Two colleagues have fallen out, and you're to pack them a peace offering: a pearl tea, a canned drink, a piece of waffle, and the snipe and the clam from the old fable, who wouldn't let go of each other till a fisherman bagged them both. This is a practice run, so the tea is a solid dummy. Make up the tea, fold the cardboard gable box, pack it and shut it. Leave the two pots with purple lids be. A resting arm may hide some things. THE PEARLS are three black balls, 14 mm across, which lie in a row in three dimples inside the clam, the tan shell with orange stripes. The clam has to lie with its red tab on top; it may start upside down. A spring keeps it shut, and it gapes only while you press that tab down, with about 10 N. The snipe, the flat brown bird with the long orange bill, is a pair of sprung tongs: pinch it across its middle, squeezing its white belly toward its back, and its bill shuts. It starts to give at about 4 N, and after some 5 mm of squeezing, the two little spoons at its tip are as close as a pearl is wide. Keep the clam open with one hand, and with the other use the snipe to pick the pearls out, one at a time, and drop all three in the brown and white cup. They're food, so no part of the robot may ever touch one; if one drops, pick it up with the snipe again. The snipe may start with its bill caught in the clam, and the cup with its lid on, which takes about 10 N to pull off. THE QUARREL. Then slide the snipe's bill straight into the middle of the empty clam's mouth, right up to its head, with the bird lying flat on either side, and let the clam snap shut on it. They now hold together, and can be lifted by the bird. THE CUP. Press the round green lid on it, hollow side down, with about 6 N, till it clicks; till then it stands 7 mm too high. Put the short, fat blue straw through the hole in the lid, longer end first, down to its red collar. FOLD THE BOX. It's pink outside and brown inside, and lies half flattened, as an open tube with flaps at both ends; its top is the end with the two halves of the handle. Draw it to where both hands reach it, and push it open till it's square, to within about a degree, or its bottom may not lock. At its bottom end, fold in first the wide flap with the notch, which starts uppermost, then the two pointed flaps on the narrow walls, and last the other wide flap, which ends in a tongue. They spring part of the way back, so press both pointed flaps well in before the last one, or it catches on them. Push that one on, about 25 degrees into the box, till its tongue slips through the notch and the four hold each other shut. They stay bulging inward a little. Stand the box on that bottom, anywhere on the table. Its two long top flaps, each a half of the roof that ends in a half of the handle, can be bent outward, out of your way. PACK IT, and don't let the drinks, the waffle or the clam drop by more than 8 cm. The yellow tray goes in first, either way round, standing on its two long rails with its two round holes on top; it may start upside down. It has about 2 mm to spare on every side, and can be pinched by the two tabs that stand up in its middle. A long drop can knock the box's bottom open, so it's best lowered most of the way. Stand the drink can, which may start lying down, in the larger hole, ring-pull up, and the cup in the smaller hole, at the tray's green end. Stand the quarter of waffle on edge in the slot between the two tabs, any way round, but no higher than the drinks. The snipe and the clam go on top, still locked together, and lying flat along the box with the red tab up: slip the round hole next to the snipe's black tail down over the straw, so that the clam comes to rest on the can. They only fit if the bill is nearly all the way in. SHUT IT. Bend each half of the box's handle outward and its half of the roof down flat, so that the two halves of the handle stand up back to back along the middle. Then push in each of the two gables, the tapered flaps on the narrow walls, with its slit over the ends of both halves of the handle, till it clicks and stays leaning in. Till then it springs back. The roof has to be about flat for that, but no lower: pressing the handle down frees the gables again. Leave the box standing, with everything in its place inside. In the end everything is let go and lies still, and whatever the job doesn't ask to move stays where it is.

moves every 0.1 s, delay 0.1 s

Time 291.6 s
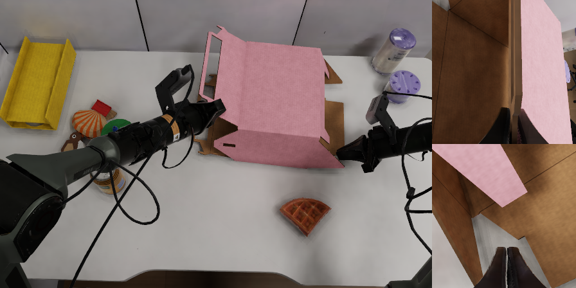C566 R578707334425566505545544578000 L507678350568547557560420494002

R491473499503506502500 L499498489
R488480494502505502500 L500498489
R487486494501506502500 L500498490
R489490495501506501500 L500498490
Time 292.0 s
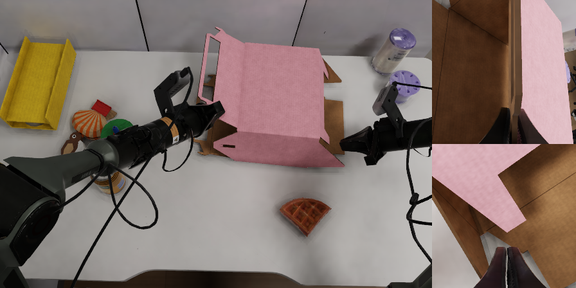C566 R577698336425565513549541576000 L506678348567547557560420495002

R489491495501505501500 L500498491
R489493496501504501500 L500499491
R490494496501504501500 L500499492
R491496496501503500500 L501499492
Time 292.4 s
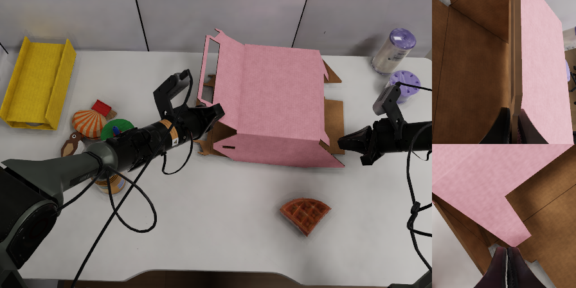C566 R574694335426565519554540574000 L506678347567547557560420495002

R493498496 L500499490
R495501496 L500498488
R497502496 L500498489
R497502496 L500499492
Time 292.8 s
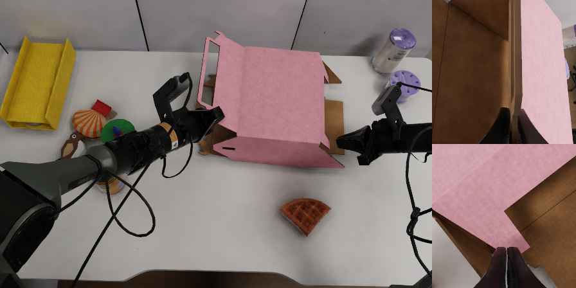C566 R573693335427565522556539573000 L506678345567547557560420495002

R497502496 L500499495
R497502497 L499499496
R497502496 L499499496
R497502496 L500499496
R497502497 L500499496
R497502496 L500499496
R497502496 L499499496
R497502496 L500499496
R497502496 L500499496
R497502497 L500499496
R497502497 L500499497
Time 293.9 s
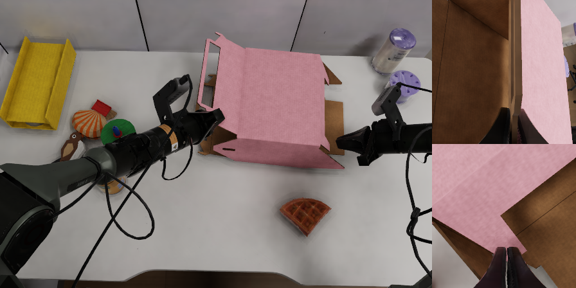C566 R573693335427565522556539573000 L506678344568547557560420494002

R498502498 L500499496
R498501498 L500499496
R498501499 L499499497
R498501499 L500499497
L500499497
L499499497
L500499496
R491507500500498502500 L499499495
R483512501500496503500 L499499494
R476516502500493504500 L499499493
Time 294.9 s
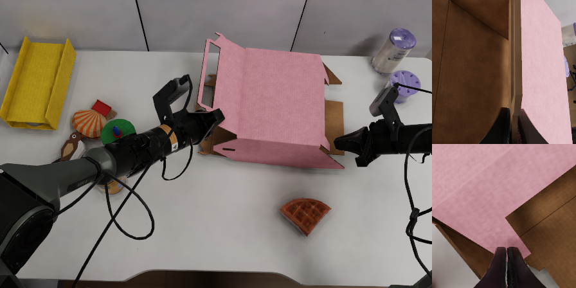C566 R572693334426564521555539573000 L506678344568547557560420494002

R473518502500492504500 L499499493
R474513503500491504500 L499499494
R474507504501491504500 L499499495
R475502504500491504500 L499499496
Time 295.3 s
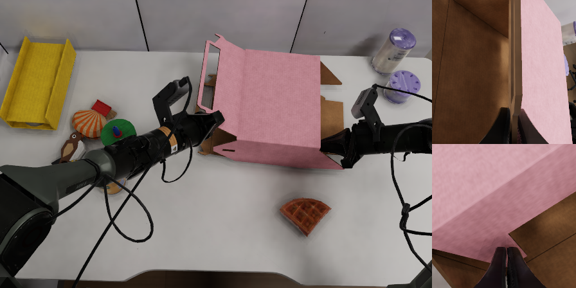C566 R563698335422561515547541578000 L506678343568547557560420494002

R476499502500492505500 L500499497
R483498501500494505500 L500499497
R489498499499496504500 L500499497
R508496497500499502500 L500499497
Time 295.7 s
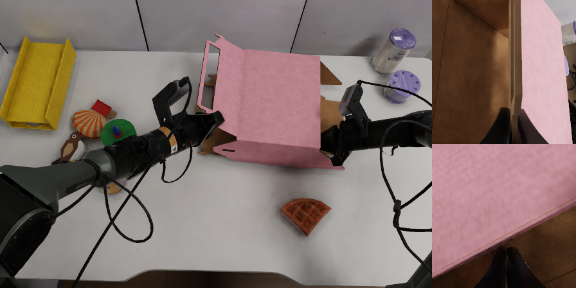C566 R558699337420560511541540582000 L506678343568547557560420494002

R524494496501500501500 L500499497
R523494496 L500499497
R526486492503500499500 L499499497
R527477489505500498500 L499499497
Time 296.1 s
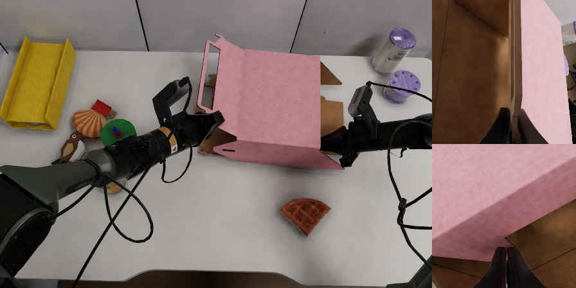C566 R563698336420559512542540581000 L506678343568547557560420494002

R519479490504499498500 L500499497
R511488477499501498500 L499499497
R503495464494504498500 L499499497
R501499466493504498500 L500499497
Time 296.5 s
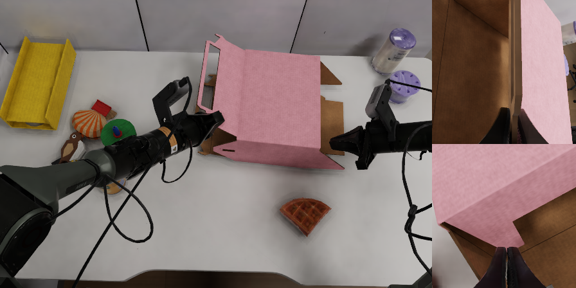C566 R569692334422561516545535582000 L506678343568547557560420494002

R504510469490506498500 L499499497
R507519473488507498500 L499499497
R507522473486507498500 L499499497
R507523482488505499500 L500499497
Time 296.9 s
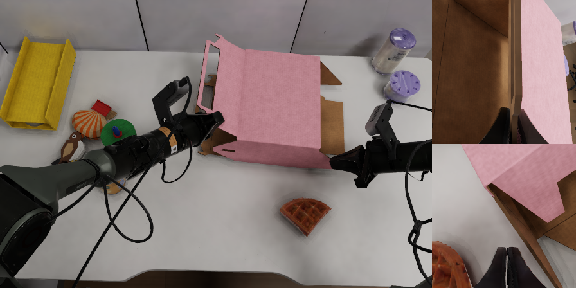C566 R568694322424563514550544575000 L506678343568547557560420494002

R506522491491503500500 L500499497
R506521496493502501500 L499499497
R505519497493501501500 L499499497
R505515499495501501500 L499499497
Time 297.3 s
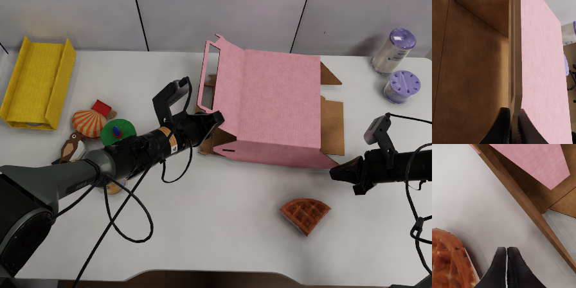C566 R569700318424564511553550568000 L506678343568547557560420494002

R505513500496500500500 L500499497
R505512500496500500500 L500499497
R505512501496500500500 L500499497
R505512500496501500500 L499499497
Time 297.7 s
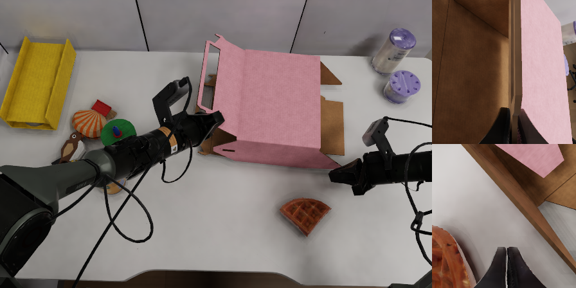C566 R570703318424564510553553567000 L506678343568547557560420494002

R504510500497501500500 L499499497
R504507499 L500499497
R503505500 L500499497
R503504500 L499499497
